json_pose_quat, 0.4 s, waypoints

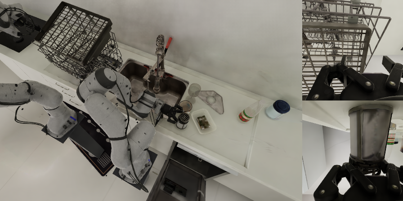R 355 -463 335, 0 -100 -8, 100 0 0, 66. L 352 653 638, 49 2 -87, 0 100 2, 89. Camera -160 -481 1370, 45 24 -86, 47 -88 0
{"right": {"position": [0.355, -0.463, 0.335], "rotation": [0.478, 0.522, 0.519, -0.479], "gripper": 0.066}, "left": {"position": [0.352, 0.653, 0.638], "rotation": [0.255, 0.002, 0.967, 0.009], "gripper": 0.089}}

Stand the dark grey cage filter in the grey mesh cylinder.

{"right": {"position": [0.356, -0.465, 0.336], "rotation": [0.482, 0.520, 0.520, -0.476], "gripper": 0.025}}
